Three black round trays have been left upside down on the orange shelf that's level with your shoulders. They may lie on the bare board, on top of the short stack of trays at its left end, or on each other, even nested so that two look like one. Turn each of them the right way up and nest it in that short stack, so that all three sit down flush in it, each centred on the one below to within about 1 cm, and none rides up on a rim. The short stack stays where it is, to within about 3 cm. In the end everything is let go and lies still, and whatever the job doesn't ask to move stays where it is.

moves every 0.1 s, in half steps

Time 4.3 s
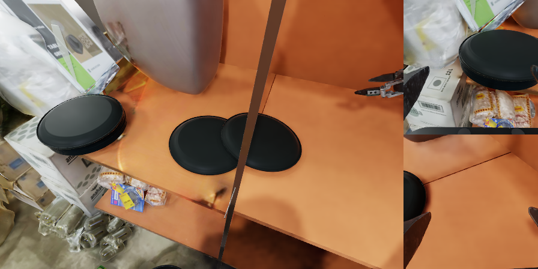C545 R618588392445555563575500566102e629567262 L371587335518524595598500482101e378600180

R475506505503492493460 L520504522505494497460
R447512510507484487460 L541508543511490494460
R431516511505480485460 L563518551511492494460
R433518509505480483460 L561518551511490494460e490514522
R435518512505480483460 L563514551513492494460e486520532
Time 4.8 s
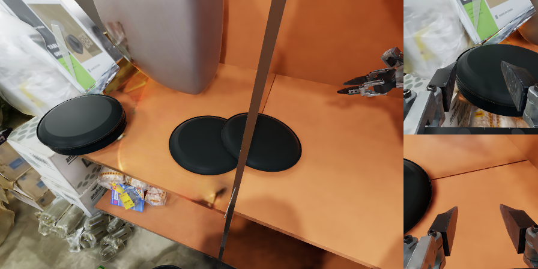C545 R605591394443558558565488575040e627565265 L379588346508513599600497493039e376605185

R435518512505480485460 L561518551511492494460
R435518512505480485468 L561518553507492493469
R435518512507480483482 L559512552503490494483
R435518512507480483500 L557508552503490494500
R433518509505480485500 L557502552501492496500
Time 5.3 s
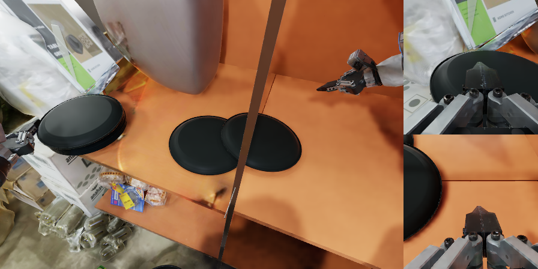C545 R589595397442563551548475584000e621562270 L391593360497510599600492504000e371622205

R435518512505480483500 L554504555494490497500
R435518512505480483500 L552500555494490497500
R435518512505480485500 L550500557490490498500e514514615
R435518512507480485500 L543504559486490499500e517488609
R437518512507480483500 L543502559486490499500
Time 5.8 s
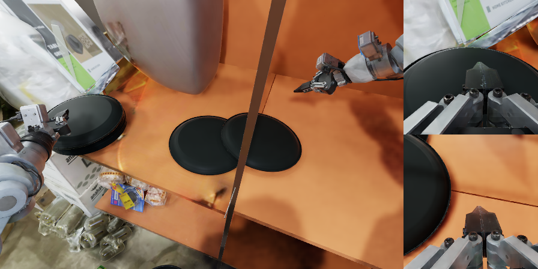C545 R573599400443569545527464589000e614558277 L403596374486520597598491516000e375631235

R433518511505480483500 L543506559482488499500
R430520513505480483500 L543508561478488498500e534456607
R438516512507482485500 L536502556482490499500e529440583
R439516510507482485500 L525500552481490502500
R433520511507480483500 L528506552480490500500
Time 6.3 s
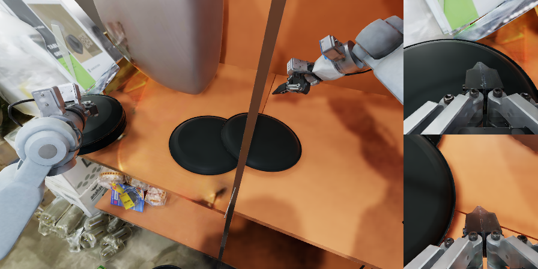C545 R556604403447574540506456590000e604555284 L413599388477538590596494527000e384622260

R430520513505478485500 L530506553480490500500
R432522513504482489500 L525506550480490500500e543426559
R436526516504484489500 L521504549480488500500e548424554
R437526512504484491500 L517502546482488500500
R454518507503490494500 L512502533485492501500
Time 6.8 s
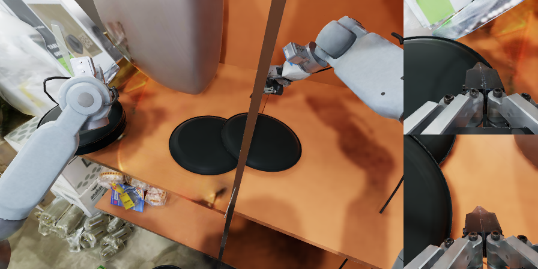C545 R540609406448578535488453587000e594555291 L420601400471553580594499535000e396607276

R466516508503494496500 L509504526488494500500e531446520
R466518506500494498500 L507502526490492500500e531444516
R466518506500494498500 L510500524492494500500
R473512505500494498500 L506500520492494500500
R477508504 L501502515494496501500e523458507
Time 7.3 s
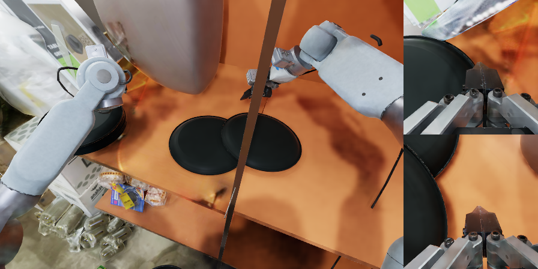C545 R533613407448579533483452586000e590555294 L423602406467559574592502539000e404598281

R481508504 L506500513496498501500e516452499
R485508503502498500500 L496496509495496503500
R485506503502496500500 L502498509496496501500
R485508501 L504500509496496499500
R485508503 L504500509e519458498
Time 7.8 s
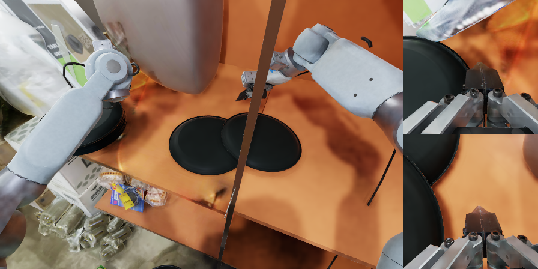C545 R529615408448579533481452586000e588556296 L424603409466562570591504541000e408591282

R489504502 L503500507498498500500e512450490
R494500501 L489492502
L496496501
hold
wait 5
R500522500 L500516500
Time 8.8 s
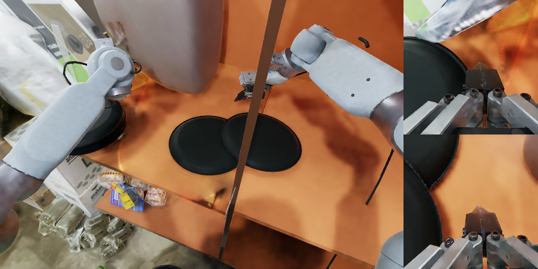C545 R528615408448579533480452585000e587556296 L425603409465563569591504542000e410585281

R498542500 L500532500
R501560494 L496546499
R503560494 L496548499e491486486
R516538471 L487530485e481470472
R526516448498504500500 L467504471
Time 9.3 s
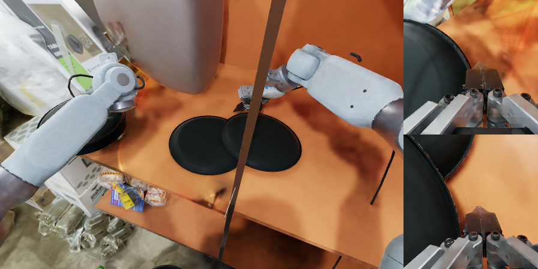C545 R528626407448579533481452585000e590557296 L425612409466563569591504541000e407584279

R530500441498508502500 L467500471
R526502438498506502500 L481510474
R529508436498506502500 L487514475e481480472
R529510434498508502500 L485514475e483476470
R530512430496508499500 L480508476
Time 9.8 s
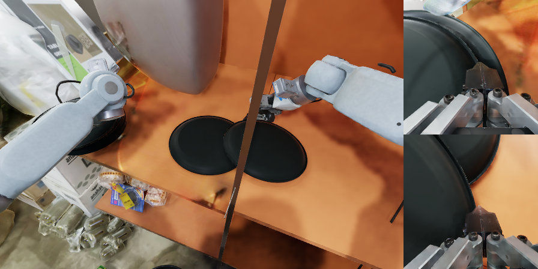C545 R536625392449577537490451587000e603551280 L420612402466563570591504541000e401581272

R533512427496508499500 L482508478
R533512425496508501500 L485508481
R531510427498508502500 L487506483
R530508428498506502500 L487506485e492484480
R530508428498506502500 L489504486e494480480
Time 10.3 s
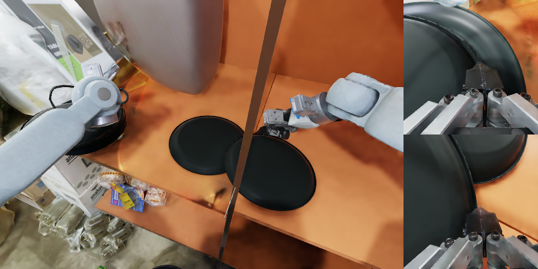C545 R544626375451577540497452588000e613550263 L418613398466563570591504541000e398579268

R519506457 L488502489
R514504460498504502500 L491504492
R519504457498506502500 L491506492
R519504457 L491504492
R509504473500502500500 L493504495
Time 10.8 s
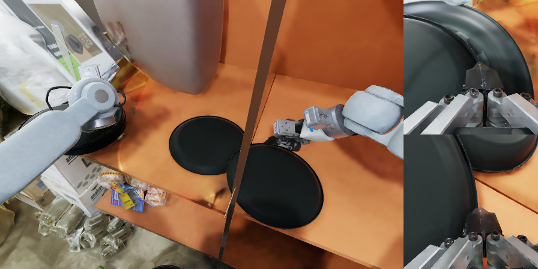C545 R549626366452577542501453588000e619551253 L417613397466563570591504541000e397578266

R508504479 L493504495
R509504477498502500500 L493504495e500488492
R510504478498504500500 L493504497e502488492
R508502481 L493502497
R505502483 L496504497
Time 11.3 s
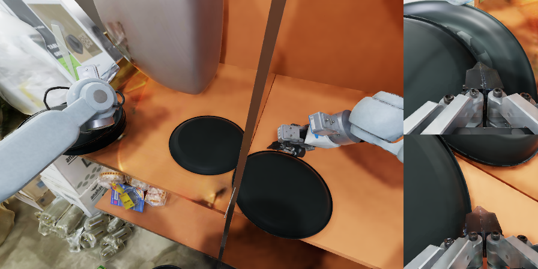C545 R551627361453578542503454589000e620552248 L416613396465563570591504541000e397577265

R507502485500502502500 L496504497
R507502485 L496504497
R507502485 L496504497
R504502491 L496504497
R501502496 L496502497
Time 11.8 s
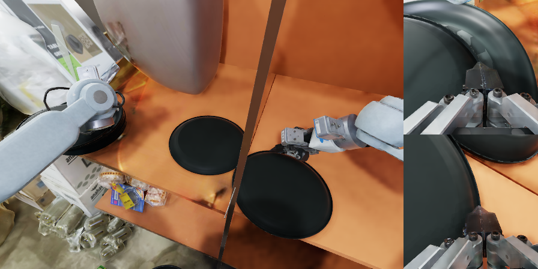C545 R552627359453577543505454589000e622553245 L416613396465563570591504541000e397576265

hold
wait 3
R485500503 L498480500
R467498510500494498500 L498460500
R460496515500492498500 L500442502
R460496517500492498500 L506438501
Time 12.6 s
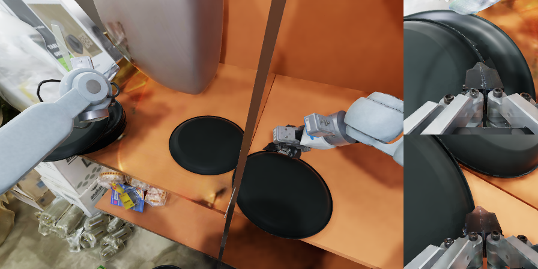C545 R546626361452578541501454589000e619551249 L414607395465564569591505542000e397575263

R459498500502494498500 L498444487510502492540
R458500484502494498500 L493450474518502483540
R459502472500494500500 L482462458521502476533
R459500472500494500500 L491470453526504472514
R481500470500498500500 L490474449526504470500
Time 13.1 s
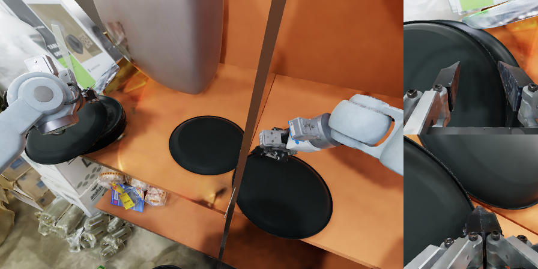C545 R537626356451578540497453588000e618550250 L410598386477557579589480540041e386579249

R504500468500502500500 L490474449526506472500
R514502468500504502500 L488474449526506472500
R516502469500504502500 L486478448526506472500
R516502471498504500500 L484486448526508472500e459576417
R516504471498504500500 L482494448524510472500e466580414
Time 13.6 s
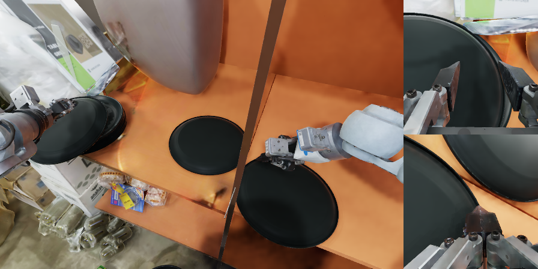C545 R540626349452577541500453588000e621552241 L404593373495541591582450528041e373595227

R514504470498504502500 L480500447524512472500
R514504470500504502500 L478502445524512472500
R514506470498504500500 L472510444521512474500
R512506472498504500500 L472514446521514474500
R512506472 L470520445519518473500
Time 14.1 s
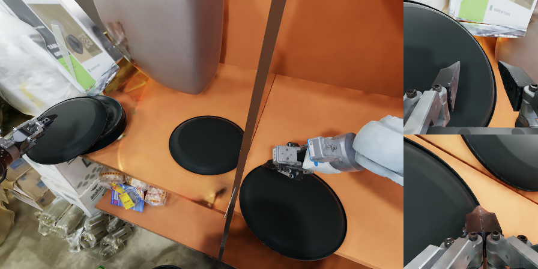C545 R543626343453577543503453588000e623554233 L397595358515520597568427505041e371612202

R512506472498504502500 L466526444519518475500
R511506476 L461528448519516475500
R511506476 L459534447517518475500
R510506478498502500500 L459536449517518475500
R510508478 L456536453519516475500
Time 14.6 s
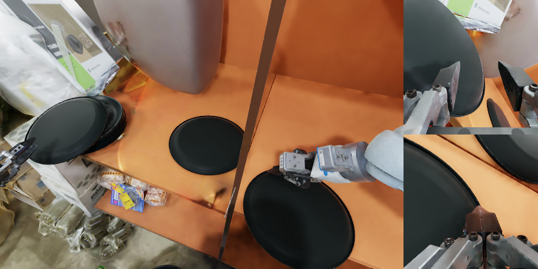C545 R545626339453576544506453588000e624556227 L390600345533499594549415481041e375620185

R510508478498504500500 L462540456519516475500
R510508480 L461542458517516475500
R508506481 L464542464516514472500
R508506481498502500500 L467540471518512471500
R507506483 L477540481518512471500e488476532
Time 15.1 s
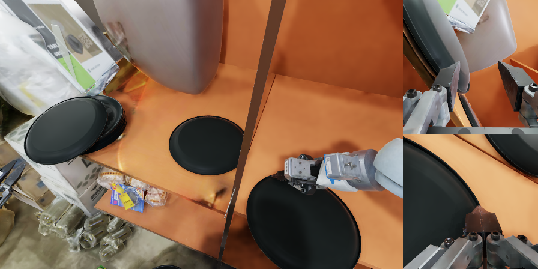C545 R548626335454576545508453588000e625558222 L382609333543468584520412456041e375619184

R505508483498502502500 L482542488516510471500
R505506485 L492542500514506470500
R505506485 L498540508514502470500
R505508487496502499500 L509536516514502472500
R504508489 L513532519511502476500
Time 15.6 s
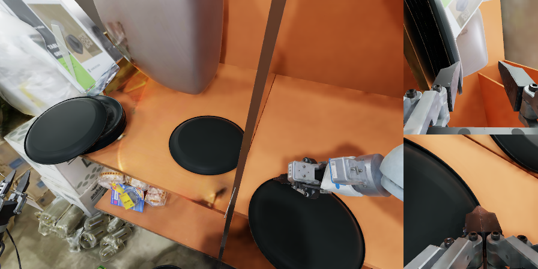C545 R549626332454576546510453588000e625559218 L380616334534445576494418443041e371615198

R502506490 L513524517508500481500
R502506492 L508514510504500491500
R502506492 L509510508504502491500
R502506492 L506508509506500489500
R502506492 L512512512504500489500
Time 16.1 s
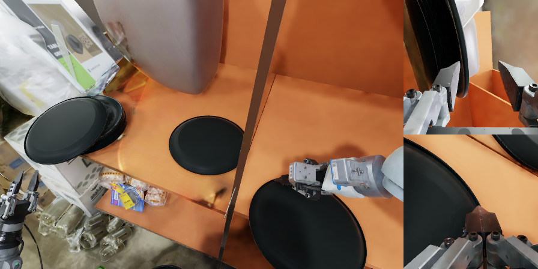C545 R549626332454576545510454588000e625559217 L381620336526437574485422439041e370616207

R501506494 L508512512507500487500
R501506494 L510510510507502487500
R501506494 L509508508503502493500
R501506494
R501506494 L502496502
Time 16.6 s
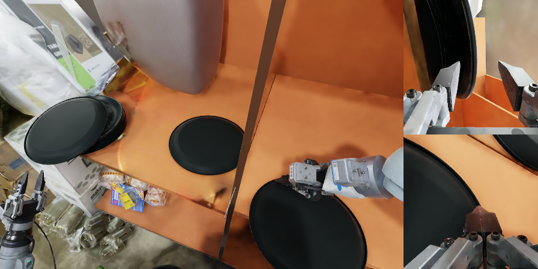C545 R549626331454576545510454588000e625559217 L382623337522434572479425437041e370619211

R501506494 L504494503
R499506496 L504496503
R499506496 L504496503
R498504498 L504496503
R498504498 L504496501
R498504498 L504498501
R500504498 L502496502
R500504498 L502496502
R500504498 L504496501
R500504498 L504496501
R500504498 L504496501
R500504498 L504496501
R500504498 L504496501
L504496501
L504496503
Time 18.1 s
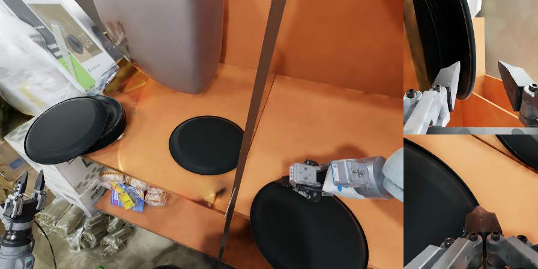C545 R550626331454577545510454588000e624559217 L382622338522434571479425437041e370619211

hold
hold
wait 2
R504476511 L502494513502500498500
R510448524 L506486524505500497500
R511430537 L507486526505500495500
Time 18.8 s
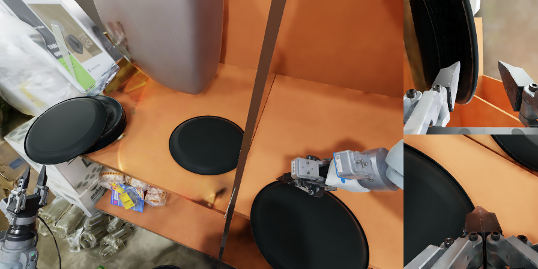C545 R550622332454578542509456590000e624557220 L383620341521432570478427435041e370622212

R503438558506500501500 L504484523
R492454572506496499500 L502484521502498498500
R487464569504496501500 L500482518
R484472570504494501500 L503484517
R479478575504492501500 L504482513
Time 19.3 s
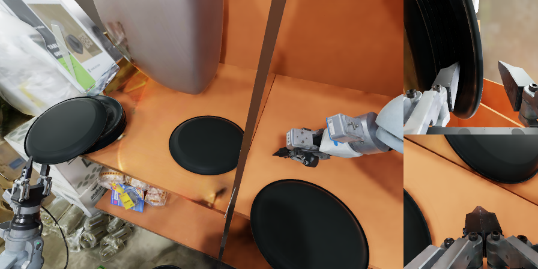C545 R548615347453578541504455589000e621552234 L383616346519430569477428434041e371626214

R479484575504494499500 L504482511
R479484575504494499500 L503490507500502498460
R478482579504492499500 L502498502500502498460
R479482575504492499500 L502502500500500500471
R479484575504494501500 L500502500500500500491
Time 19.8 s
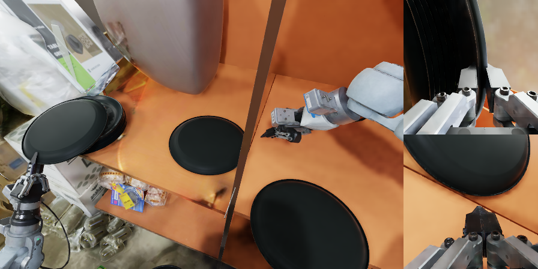C545 R543614363452579538497455589000e614548252 L384613347519430568476429434008e371628214

R478488579504494501500 L502506500500500502493
R479490577504494501500 L502506500498500502493e503516493
R479494575504494499500 L500506502498500500493e504518491
R481500576504494499500 L500510502
R482502570504494501500 L502510502
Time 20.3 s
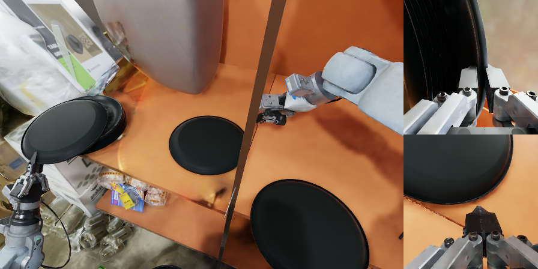C545 R538616380451579535490454588000e606547269 L384613347519429568476430433007e371630213

R489498547 L502510502
R490498539504498503500 L502510502
R490498539 L502510502
R491500537504498501500 L502510502e503516493
R492496531 L502510502e504518491
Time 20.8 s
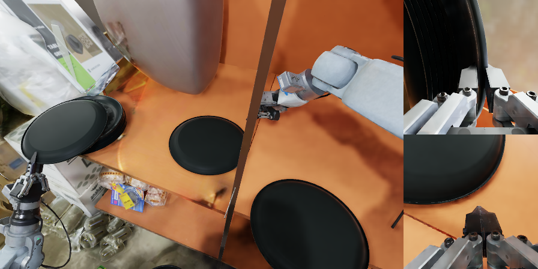C545 R537619388450579534488454588000e603549277 L384613347519429568476430433007e371631212

R493494527 L500510502
R493494523 L500510502
R492492521504498501500 L502508502
R492490521 L502508502
R493492523 L502508502
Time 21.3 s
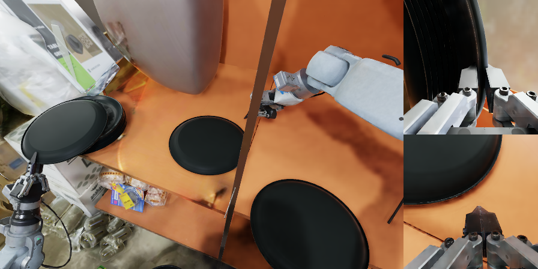C545 R536621392450580534487454588000e600550281 L384613347519429568476430433007e372632212

R494492521 L502508502e503516493
R495488515 L502508502e503516493
R496484509 L500510502
R497484507 L502508502
R495484507 L502508502
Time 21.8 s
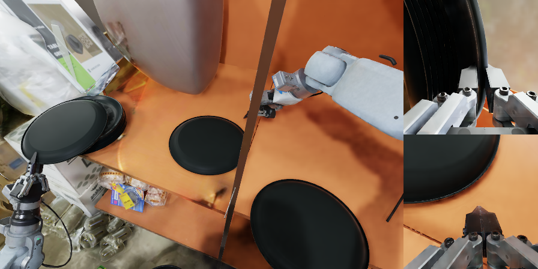C545 R536622393450580534486454588000e600551282 L384613347519429568476430433007e372634211

R495484507 L502508502
R495484507 L502508502
R497484507 L500508502
R497484507 L500508502
R497488507 L502508502
R497488506 L502508502
R497488506 L500508502
R497490506 L500508502
R497490506 L502508502
R497490506 L502508502
R497490506 L500508502
R497490506 L500508502
R499492504 L502508502
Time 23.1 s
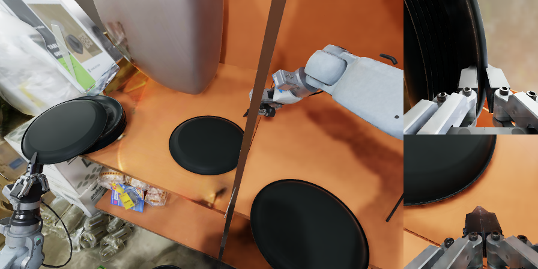C545 R535621394450579535487453587000e600551282 L384613347519429568476430433008e372634211

R500494502 L502508502
R500496502 L500508502
L500508502
L502508502
L502506502
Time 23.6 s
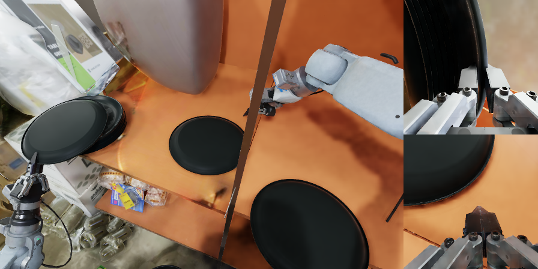C545 R535620394449579535487453587000e600551282 L384613347519429568476430433008e372634211

R493524503500498500500 L515480499504504513493
R487548504500496500500 L529454496510508524493
R492550498 L521454496509506518493
R487526485498498500500 L514440491515502519493
R476506477500496498500 L525424485519504528493
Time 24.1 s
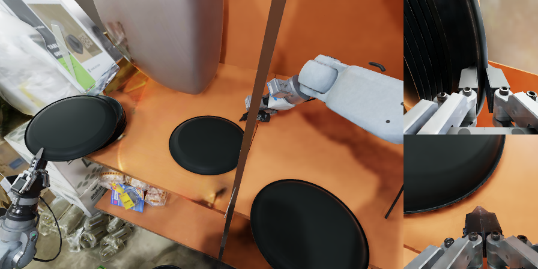C545 R532626393448579534485452587000e599552284 L391607347536432563486429431007e372633212

R480504480 L511430486517502518493
R469502473500496498500 L509432485517500520494e501504504
R458502463500496498500 L521432486519498530494e501502506
R456502463 L516420483522496531494
R465504469 L515424485522496531494
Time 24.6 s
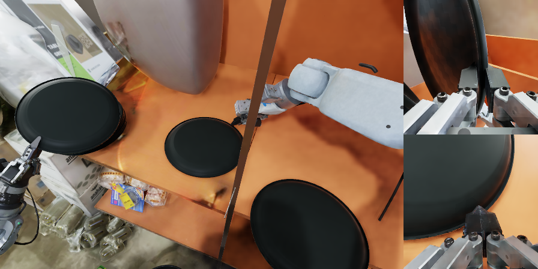C545 R523626387448578534483451586000e598549281 L397594345553436556504437423007e372632214

R473508472 L513428484522494533494
R471510470 L513432484520492532494
R473510470 L511436484520492532494
R475512471 L509440483520492532494
R475512471498496500500 L507442485520492532494
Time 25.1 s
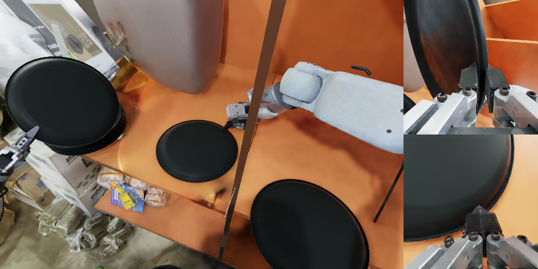C545 R516625382448578535483451585000e597547279 L402584344568449552528452417007e371629216

R475512471 L507446485518492532494
R477512471 L507448487518490532494
R477512471 L509452487518490534494
R477514471 L505454487516490534494
R477514473 L503456486516490534494
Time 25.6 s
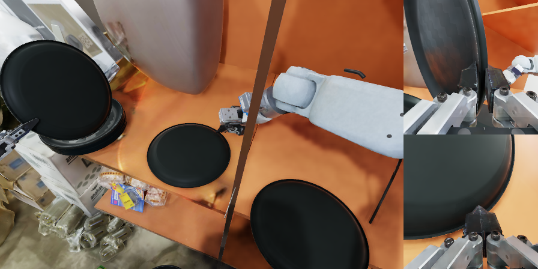C545 R511625378447578534482450585000e596545277 L405578343577467554548474416007e371626218

R479512473 L505462487516492534494
R481512474 L505464487514492533494
R480512476 L504466491514490533494
R480512476 L506468489514492533494
R482512476 L506472489512492535494
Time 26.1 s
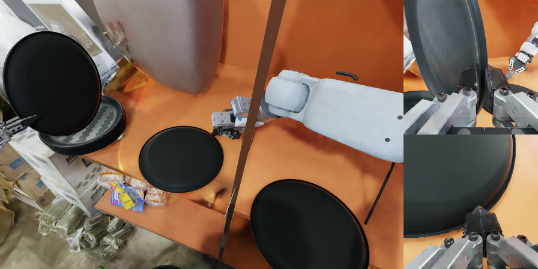C545 R506625374447578534482451585000e594544276 L406576344579488560560498420007e370622219

R482512476 L504476491512492535494
R484512477 L506478491512492535494
R484512477 L507484493510492534494
R484512478 L509486494508494534494
R484512478496498497500 L507490495507494536494
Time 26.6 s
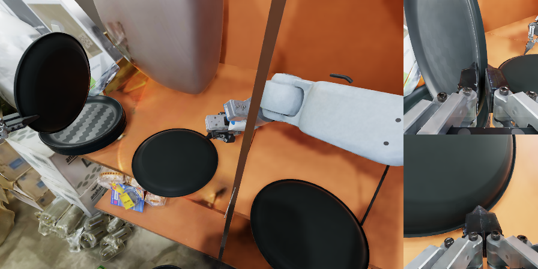C545 R502625371447578534482450585000e593543275 L406577345574509567564520426007e370618220

R486512479 L507492497507494536494
R488512479 L507494497505494536494
R488512479 L508498500505494536494
R487512481 L508498500505494536494
R487512481 L508504500503496537494
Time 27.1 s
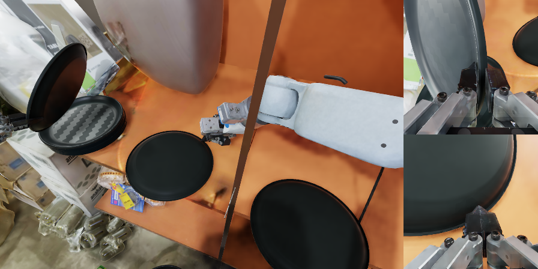C545 R498625368447578534482451585000e592542274 L405582347560533573558546433007e370614222

R489512482 L508506500503496537494
R491510482 L506508503503496535494
R491510482 L506512503503496537494
R491512484 L505516505501496537494e500476500
R491512484 L507516503501496537494e500474498
